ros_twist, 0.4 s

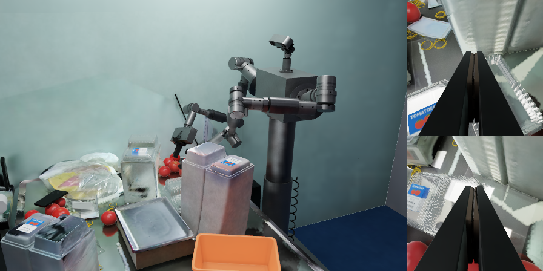R 488 -176 179, 53 45 -72, 36 -89 -29, 0. L 494 -47 172, 75 -23 -63, -34 -94 -7, 0. Camera 976 1617 969, -32 -88 -34, -94 34 0

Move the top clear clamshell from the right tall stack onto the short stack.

right_twist: {linear: {x: 0.030, y: -0.147, z: 0.234}, angular: {x: 0.00, y: -0.02, z: -0.48}}
right_gripper: {position: 0.000}
left_twist: {linear: {x: 0.089, y: -0.157, z: 0.235}, angular: {x: 0.00, y: 0.01, z: -0.48}}
left_gripper: {position: 0.000}
